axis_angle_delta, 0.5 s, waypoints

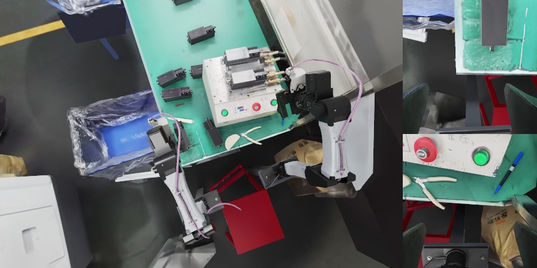R 270 -269 312, 48 0 -88, 3 -100 2, 87. L 306 234 236, 44 -5 -90, -5 -100 3, 76. Camera 172 147 1117, 15 -6 -99, -39 -92 0

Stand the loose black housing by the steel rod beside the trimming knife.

left position: 6.0 -5.3 -15.1; rotation: 0.42 0.56 0.72 3.1; gripper: 7.5
